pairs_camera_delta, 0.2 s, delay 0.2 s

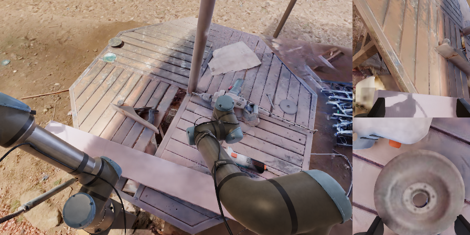R 207 88 1082, 1 50 87, -100 -2 2, 87. L -721 -18 999, 74 4 67, 67 -12 -73, 87. Camera 1010, 0 -50 -87

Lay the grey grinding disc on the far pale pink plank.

R: position x=+0 y=-16 z=-15 rotation rx=-0.1 ry=+0.3 rz=+0.5 grip=-13 | L: position x=+0 y=+0 z=+0 grip=+1
